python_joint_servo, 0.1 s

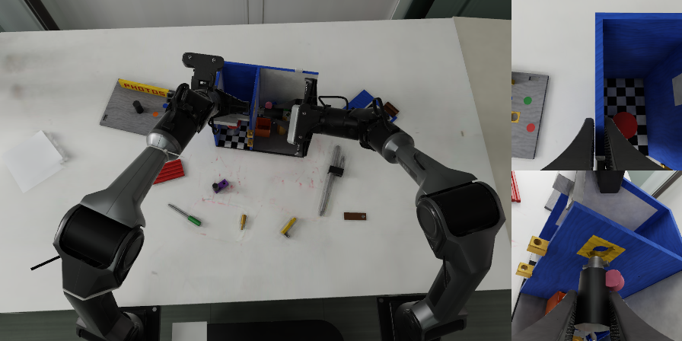R joints 16 114 -70 -89 -39 27, 437 -32 143, 42 77 -48, 85 -14 51, 24. L joints -28 108 -86 12 39 -26, 462 109 168, 56 -9 -83, -17 -99 0, 6. Camera 4 38 957, 35 -2 -94, -3 -100 1
right.servo_j([0.274, 1.984, -1.214, -1.554, -0.688, 0.464])
right.gripper.move(0.024)
left.servo_j([-0.494, 1.891, -1.498, 0.214, 0.677, -0.458])
left.gripper.move(0.006)

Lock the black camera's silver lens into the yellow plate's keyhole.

right.servo_j([0.274, 1.979, -1.213, -1.544, -0.698, 0.459])
right.gripper.move(0.000)
left.gripper.move(0.000)
